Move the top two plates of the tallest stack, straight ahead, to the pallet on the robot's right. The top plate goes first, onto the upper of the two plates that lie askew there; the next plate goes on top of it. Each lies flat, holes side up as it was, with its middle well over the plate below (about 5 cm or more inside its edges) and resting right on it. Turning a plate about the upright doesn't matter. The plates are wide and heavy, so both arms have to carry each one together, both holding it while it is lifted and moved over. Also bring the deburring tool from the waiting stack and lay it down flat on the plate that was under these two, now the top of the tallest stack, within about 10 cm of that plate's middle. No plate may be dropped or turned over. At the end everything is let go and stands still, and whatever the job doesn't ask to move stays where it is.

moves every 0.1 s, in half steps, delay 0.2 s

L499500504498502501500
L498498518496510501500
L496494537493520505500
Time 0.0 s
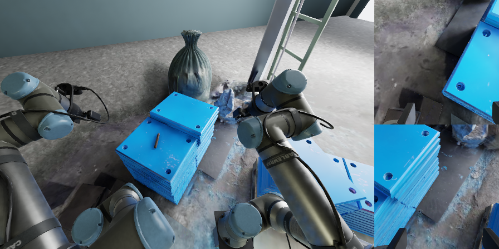C547 R570627378497589545600500505087 L392629373502589545600498500088

L496494561489530506500
L500498583484540510500
L504508607481548511500
L516522628479556512500
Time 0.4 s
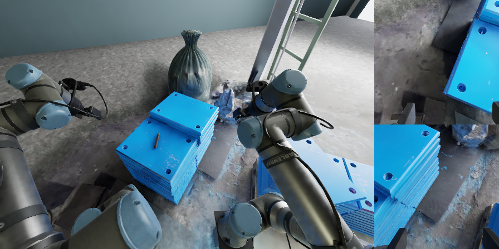C547 R570627378497589545600500505087 L391628383506592538599500483088

L530540646479560512500
L550560659479564514500
L571580664478566516500
L590596665478568516500
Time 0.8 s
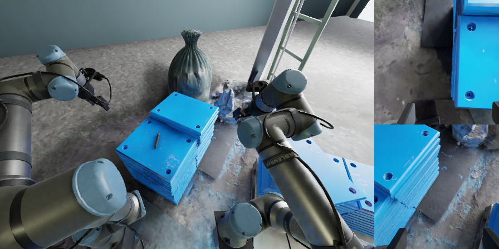C547 R570627378497589545600500505087 L396635408510597522586503448088

L608610655478566516500
L621620640481564513500
L627624619483558512500
L621620597485552512500
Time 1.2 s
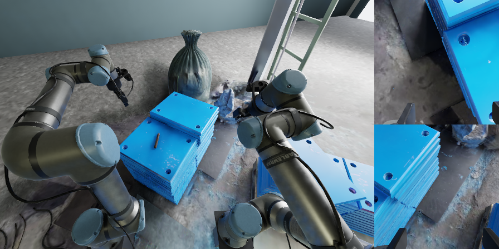C547 R570627378497589545600500505087 L415654437506600506556501417088

L607606575487542511500
L586582550491532510500
L555552529496520506500
L524524513499508503500
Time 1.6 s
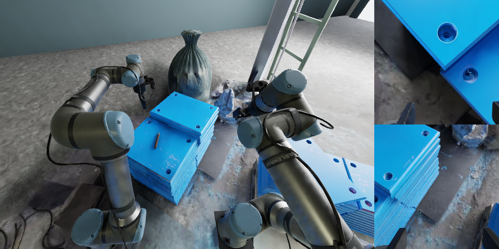C547 R570627378497589545600500505087 L435673452500600496531497405088

L504506505
hold
hold
hold
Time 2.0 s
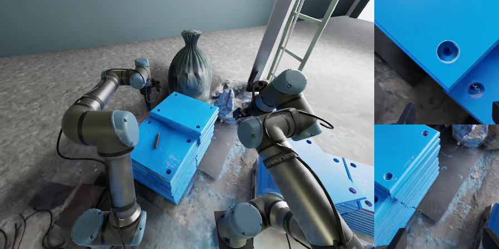C547 R570627378497589545600500505087 L438676453498600496527497404088

R499500503
R497498510499496498500
R494494519498490494500
R492490531495482491500
R489490542494478489500
R487492553493474487500
R484494563493468486500
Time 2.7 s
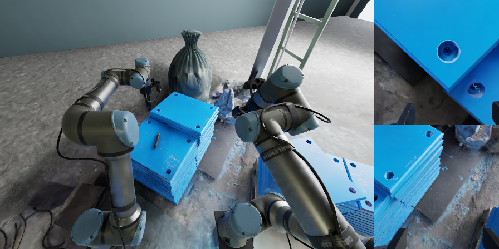C547 R569626382497590543599497513087 L438676453498600496528497404088

R483496572490464484500
R482500581488460483500
R483504589488458483500
R483512597488454483500
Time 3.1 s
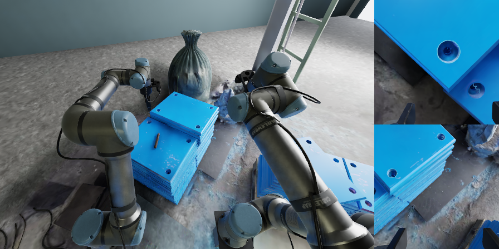C547 R566625396498593537592488536087 L438676453498600496528497404088

R483520603486450484500
R484530610486448484500
R485538613485446486500
R487548615485446488500
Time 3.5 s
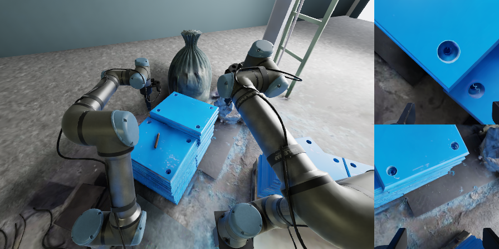C547 R563628414498596528575483564087 L438676453498600496528497404088

R489558614485446488500
R493566613486446490500
R496576609485446493500
R499582606485446495500
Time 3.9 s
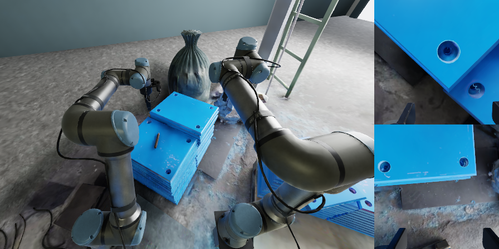C547 R561637432497598519551485584087 L438676453498600496528497404088

R500590602486448496500
R504592594486450496500
R505594587487454498500
R508592576489456500500
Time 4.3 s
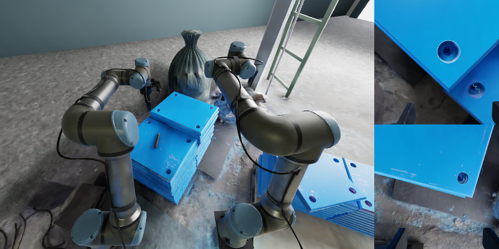C547 R560651452496599509520492598087 L438676453498600496528497404088

R509590569490460501500
R510586558490464501500
R509580550490468501500
R508570540492472503500
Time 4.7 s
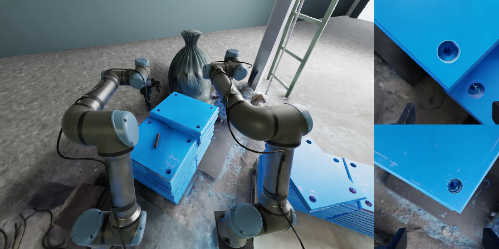C547 R562670467494600500489500599087 L438676453498600496528497404088

R507556532494478502500
R506542523496484501500
R505526513498490501500
R504514505
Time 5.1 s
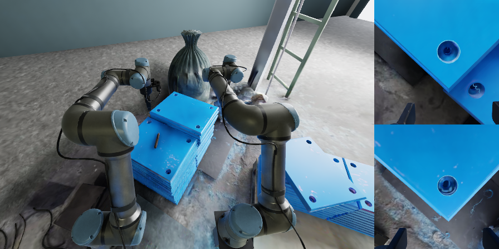C547 R563681473494600495474503597087 L438676453498600496528497404088

R501504502
hold
hold
hold
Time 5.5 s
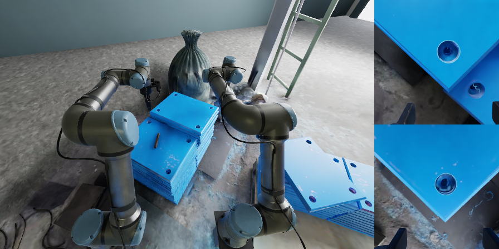C547 R563682474494600495472503596087 L438676453498600496528497404088

R501514502498500501472 L503512501500500500472
R502526506498500501472 L505522502500500500472
R502528506500500500473 L507526502500500500473
R502528506500500500489 L506526500500500500488
R503530501 L506528500
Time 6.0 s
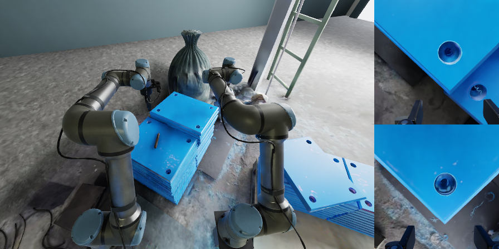C547 R563685475493600494472504596059 L438679453498600496528497404059

R501526502 L504526501
R500524500 L502524499
R499524498 L499524498
R499526498 L499524498
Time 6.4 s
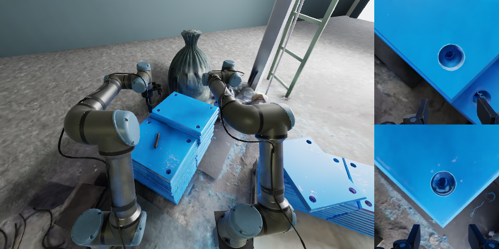C547 R564689475493600494472504596060 L439683454498600496528497404060

R499520498 L500518500
R497518499 L502516499
R497516499 L502516499
R497518499 L501518497
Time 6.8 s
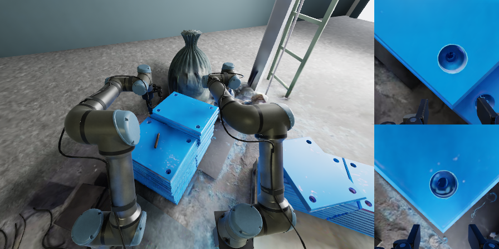C547 R564693475493600494472504596060 L439686453498600496528497404060

R497516499 L502516499
R495516498 L502514499
R493514498 L504512501
R492512496 L506512500
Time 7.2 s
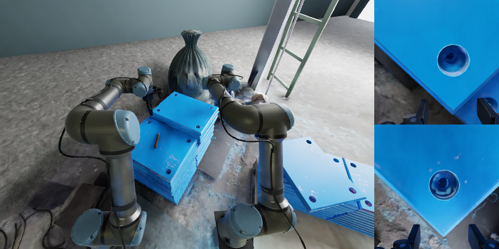C547 R564695475493600494472504596060 L439689453498600496528497404060

R493510498 L506510500
R495508498 L504508499
R494504500 L504506501
R493506498 L506506500
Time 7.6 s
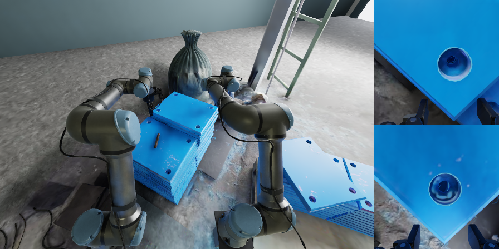C547 R563697474493600494472504596060 L439691453498600496528497404060

R490506497 L507506502
R492506496 L507504502
R493504498 L504504501
R493500498 L507502502
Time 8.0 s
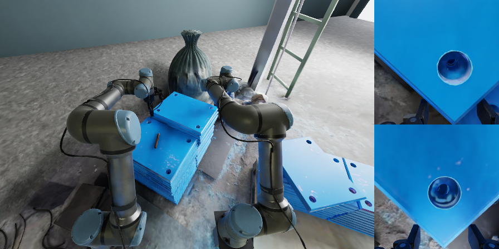C547 R562698474493600494472504596060 L440692453498600496528496404060

R493498498 L507500502
R493498498 L507500502
R493496498 L507500502
R493496498 L505500502
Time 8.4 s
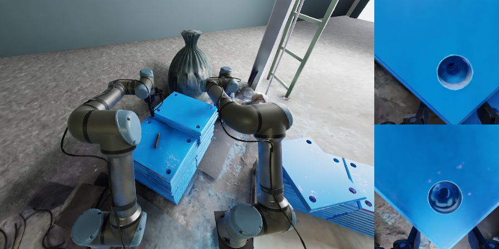C547 R561699474493600493472505596060 L441692454498600496528496404060

R493496498 L505500502
R493496498 L507500502
R491496499 L509500501
R491496499 L509500501
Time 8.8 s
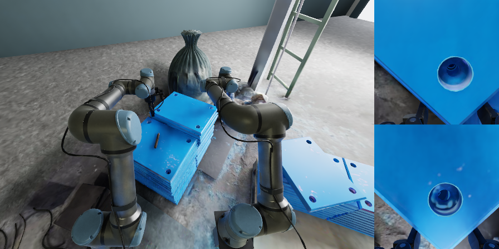C547 R561699473493600493473505596060 L441692454498600496528496404060

R491496499 L510500503
R489496500 L511502502
R489496500 L511502502
R489496500501498502460 L511502500500500500460
R489496500501498502460 L511502502500500500460
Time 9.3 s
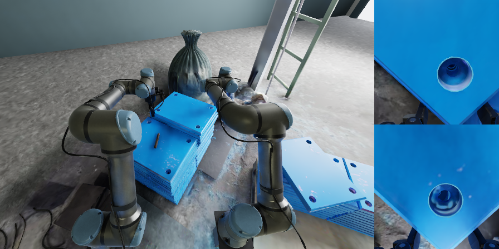C547 R561699473494600494473505596060 L441692454498600495528496404060

R489496500501498502460 L511502502499500498460
R489494498 L511502502
R500500500500500500490 L500500500500500500490
hold
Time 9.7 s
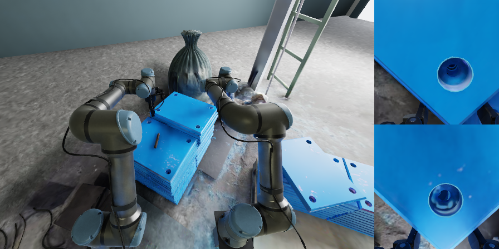C547 R561699473494600494472504596060 L441692454497600495528496404060

R501500502 L492496494
R498500501500500500460 L493494492500500500460
R499500503500500500460 L493492492499500498460
R500500500500500500460 L488484483501500497460
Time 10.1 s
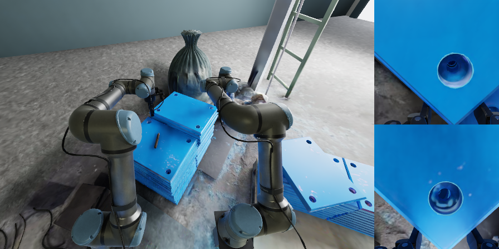C547 R561699474494600494473504596055 L440692454496600495529496404050

R501498502501500502460 L491484486501502497460
R501498502501500502460 L495480485502502499464
R501498502501500502460 L496472476501502497471
R501500502500500500460 L498474482503502497478
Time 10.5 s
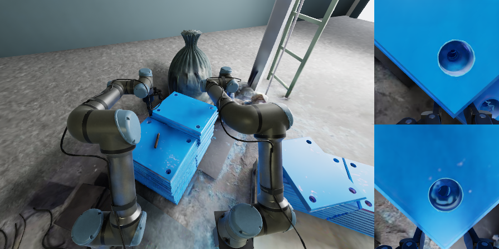C547 R562699474494600494473504596049 L437692453496600494529495405026

R498500501498498501460 L496470478505504496485
R498500501498498501460 L497462473505504496490
R498500501501500502460 L501460472506504494500
R500502500501500502460 L500466477504504494500
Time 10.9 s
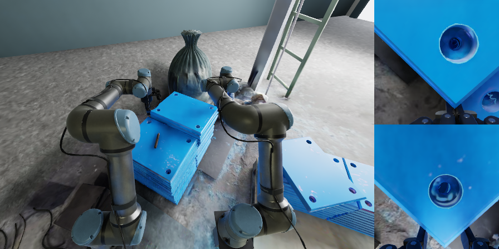C547 R563698474494600494473505596043 L434692452495600493530494405002

R500500500500500500460 L496498499
R498500501500498500463
R496500501501498502465
R496500499501500502465
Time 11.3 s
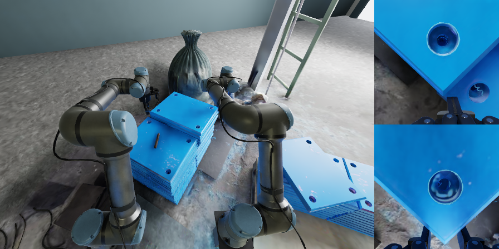C547 R564698474494600494473505596035 L434688449498600495529496404000

R496500499501500502467
R494500500500500500468
R494500500500500500468
R493500498
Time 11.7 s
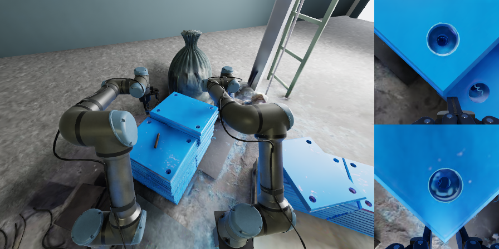C547 R564698474494600494473504596031 L434688449498600495528496404000

R493500498501500502469
R493500498501500502470
R493500498499498503470
R493500498
R493500498
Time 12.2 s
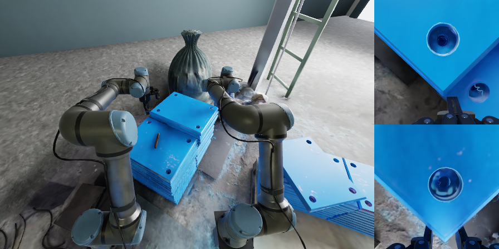C547 R564698474494600494473504596030 L434688449498600495528496404000

R494500500
R494500500
R494500500500500500530 L500500500500500500540
R494500500500500500530 L500500500500500500540
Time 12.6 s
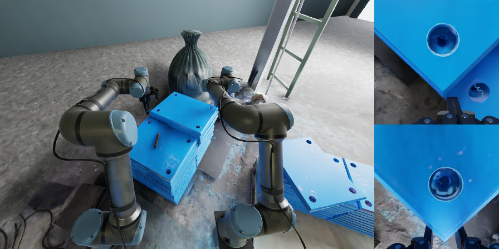C547 R564698474494600494472504596030 L434688449498600495528496404000

R494500500500500500530 L500500500500500500540
R496500499500500500523 L500500500500500500540
R497500499500500500511 L500500500500500500535
L500500500500500500522
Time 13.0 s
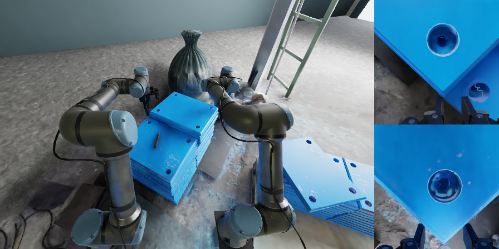C547 R563698474494600494472504596060 L434688449498600495528496404038

L500500500500500500509
hold
hold
hold
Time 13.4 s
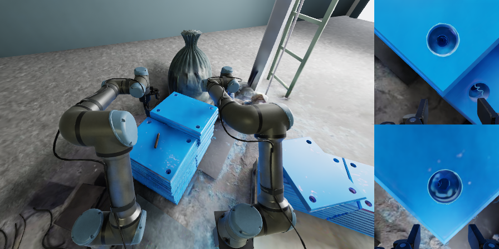C547 R563698474494600494472504596059 L434688449498600495528496404060

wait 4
L501504504
L500510506
L501510508
R498500501 L503508508
R498500501501500502500 L505506507
L507508508502500499500
L506506506
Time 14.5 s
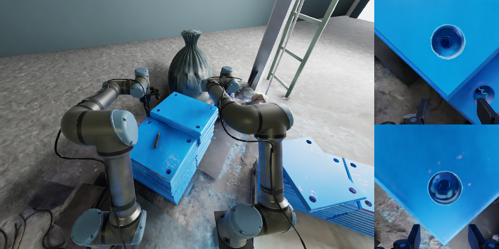C547 R563698474494600494472504596059 L435690450498600495528496404060

R503500501 L506506506
L505506502
L508504504
R500500500 L508502504
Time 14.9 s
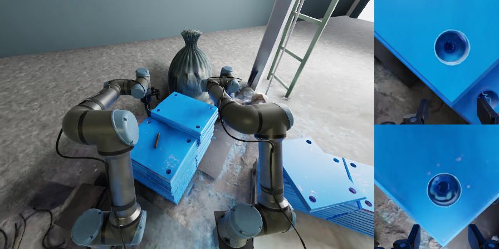C547 R563698474493600494472504596059 L436691452498600496528496404060

L508500504
L505502502
L507502502
L507502502
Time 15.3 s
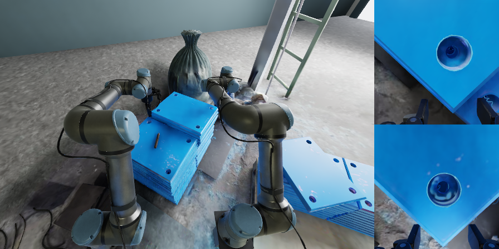C547 R563698474493600494472504596059 L437691452498600496528496404060

L505500502
L504500501
R498500501 L504502501
L506502500
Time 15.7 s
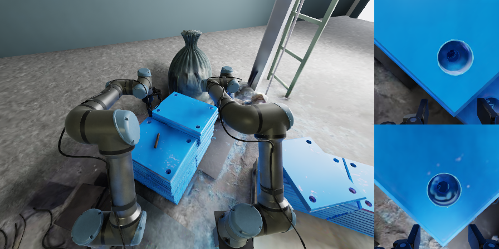C547 R563698474493600494472504596059 L438691453498600496528497404060

L505502502
L507500502
L507500502
R499500498 L506500500
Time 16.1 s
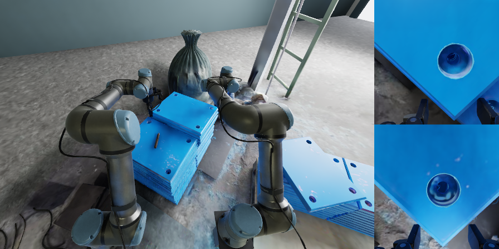C547 R562698474493600494472504596059 L438692453498600496528497404060

hold
hold
hold
hold
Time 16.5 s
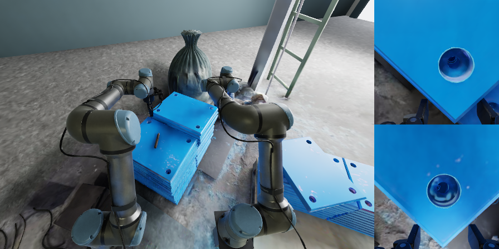C547 R562698474493600494472504596059 L439692453498600496528496404060

hold
R497500499 L503502501
R495500498 L504502501
R495500498 L507502502
R495500498 L506500500
R497500497501500502500 L505500502500502500500
R495500498 L504500501
R495500498 L505500502
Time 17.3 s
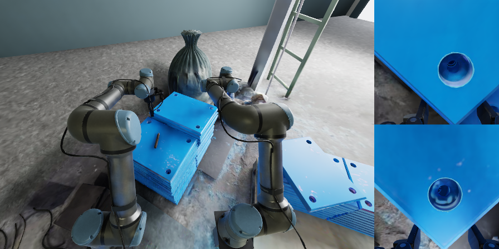C547 R561699473493600494472504596059 L440692453498600496528496404060

R496500499 L504502501
R495500498 L505502502
L504500501
R496498499 L505500502
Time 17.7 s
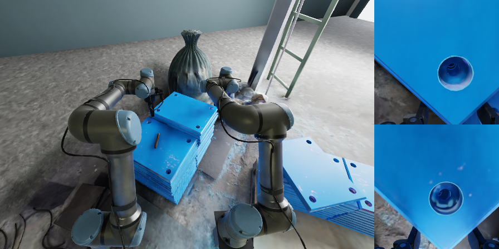C547 R560699473492600494472504596059 L441692454498600495527496404060

R495498498 L507500502
R493498498 L507500502
R493498498 L509500501
R491498499 L510500503
R491498499 L510500503
R491498499 L510500503
R491498499 L509500501
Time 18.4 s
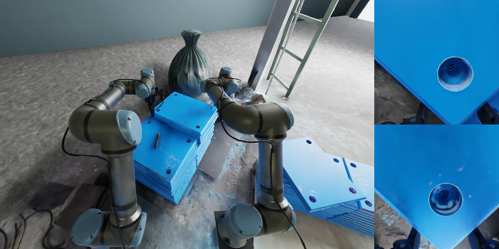C547 R560699473493600494473504596060 L441692454497600495528496404060

R491498499 L509500501
R491498499 L509502501
R491498499 L509500501
R491498499 L509500501
R491498499 L507500502
R491498499501500502460 L509500501501500497460
R491498499501500502460 L509500501501500497460
R491498499501500502460 L509500501501500497460
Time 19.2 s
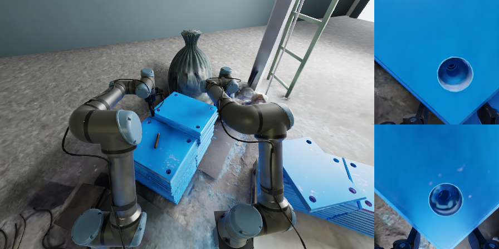C547 R560699473493600494473503596060 L441692454497600495528496404060

R491498499 L509500501
R491498499 L509500501
R491498499 L509500501
R491498499 L509500501
R491498499 L509500501
R491498499 L509500501
R491498499 L509500501
R491498499 L509500501
R491498499 L509500501
R491498499 L509500501
R491498499 L509500501
R491496499 L509498501
R491494499 L509496501
R491492499 L509494501
R491488499 L509490501
R491486499 L509488501
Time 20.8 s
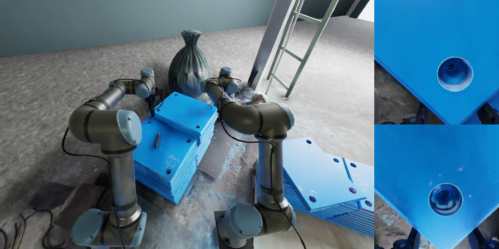C547 R561699473493600495473503596060 L441692454497600495528496404060

R490482501 L509486501
R491480503 L508482504
R491480503 L508480504
R491480503 L510478503
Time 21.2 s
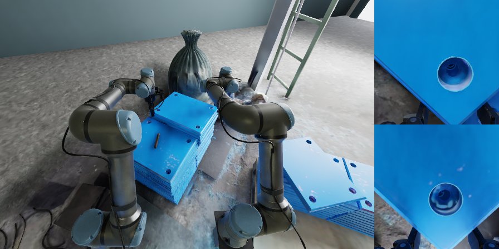C547 R561698472493600494473504596059 L441692454497600495528496404060

R491480503 L509478501
R491478503 L510478503
R491478503 L510478503
R490478501 L510478503
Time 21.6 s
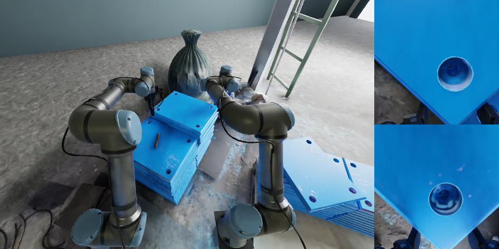C547 R561696472493600494473504596059 L441690454497600494528495404059

R490480501 L509480501
R490480501 L509480501
R491482503 L509480501
R491482503 L510482503
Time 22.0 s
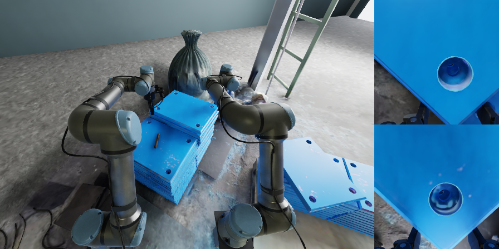C547 R561694472493600494473504596059 L441688454497600494528495404059

R491484503 L510482503
R491486503 L510484503
R491486503 L509486501
R491488503 L509488501
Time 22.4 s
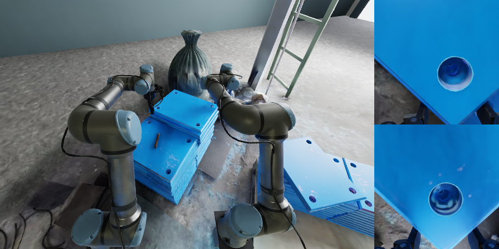C547 R561692472493600494473504596059 L441686454497600494528495404059

R490490501 L509490501
R490490501 L509490501
R490490501 L509490501
R491492503 L509490501
R491492503 L509490501
R491492503 L509490501
R490492501 L509490501
R490492501 L509490501
R492492501 L511490500
R494492500 L513490500
R497492499 L516492497
R499492496 L518492496
R502492495 L521492493
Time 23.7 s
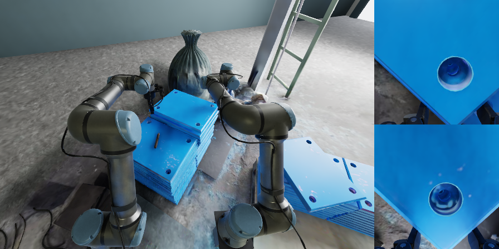C547 R561692472493600494473504596059 L442686454497600495528496404059

R506492494 L525490493
R511492490 L530490489
R514492486 L531490487
R516492486 L535490484
